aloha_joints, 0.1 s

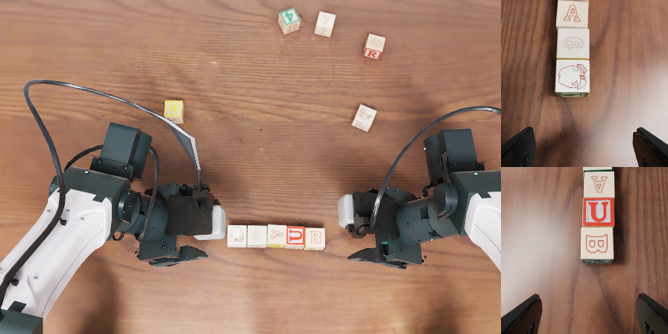R joints 4 82 40 -49 -38 -85, 198 -136 72, -3 61 -79, 100 -2 -6, 59. L joints -13 83 40 -40 39 74, 201 95 71, -5 -63 -78, -100 1 6, 60. Camera 26 37 894, 32 -2 -95, 0 -100 2
[-0.225, 1.446, 0.695, -0.704, 0.679, 1.286, 0.63, 0.062, 1.426, 0.697, -0.848, -0.670, -1.477, 0.63]

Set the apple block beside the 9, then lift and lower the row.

[-0.214, 1.440, 0.716, -0.716, 0.683, 1.303, 0.63, 0.049, 1.421, 0.719, -0.859, -0.686, -1.492, 0.63]
